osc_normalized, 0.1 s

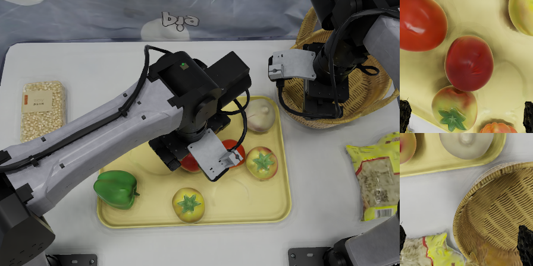R 315 -234 171, -2 0 -100, 99 -14 -2, 93. L 240 -1 121, 1 0 -100, -64 77 -1, 93. Camera 55 -7 721, 32 -2 -95, -3 -100 1

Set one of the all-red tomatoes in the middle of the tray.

[0.000, 0.000, 0.000, 0.000, 0.000, 0.000, -1.00, 0.001, -0.005, -0.061, -0.007, 0.002, 0.066, -0.99]
